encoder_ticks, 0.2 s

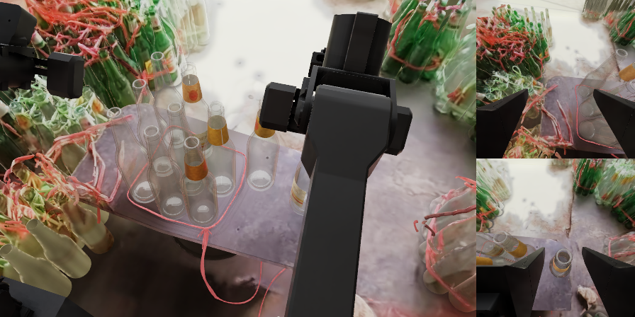R joints 1 80 84 -50 0 0, 380 -221 281, 69 1 -72, 2 -100 0, 48. L joints 0 71 74 -44 0 -1, 357 233 282, 76 0 -65, 2 -100 1, 86. Camera -13 -195 696, 55 16 -82, 29 -96 0
2063,2957,3005,1475,2052,2051,48,2053,2856,2888,1552,2050,2039,86

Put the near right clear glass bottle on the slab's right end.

2063,2964,3033,1450,2052,2049,48,2053,2856,2888,1552,2050,2039,86
